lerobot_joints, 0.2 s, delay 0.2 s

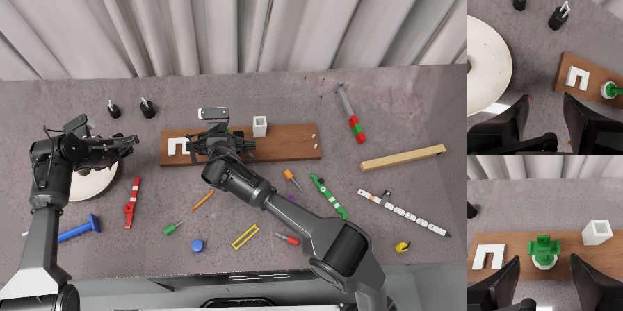R joints 53 116 -109 -39 60 62, 421 30 131, 71 1 -70, 2 -100 0, 60. L joints 6 86 -80 -15 62 -12, 373 270 144, 44 -17 -88, 27 -91 31, 42. Camera 2 9 852, 45 -1 -89, -3 -100 0
{"right_j1.pos": 52.9, "right_j2.pos": 115.5, "right_j3.pos": -109.2, "right_j4.pos": -39.0, "right_j5.pos": 60.3, "right_j6.pos": 61.7, "right_grip.pos": 60, "left_j1.pos": 6.3, "left_j2.pos": 86.1, "left_j3.pos": -80.0, "left_j4.pos": -15.1, "left_j5.pos": 62.5, "left_j6.pos": -11.8, "left_grip.pos": 42}

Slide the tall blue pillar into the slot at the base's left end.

{"right_j1.pos": 52.9, "right_j2.pos": 115.5, "right_j3.pos": -109.2, "right_j4.pos": -39.0, "right_j5.pos": 60.3, "right_j6.pos": 61.7, "right_grip.pos": 61, "left_j1.pos": 10.7, "left_j2.pos": 79.4, "left_j3.pos": -69.4, "left_j4.pos": -17.0, "left_j5.pos": 61.1, "left_j6.pos": -27.3, "left_grip.pos": 42}
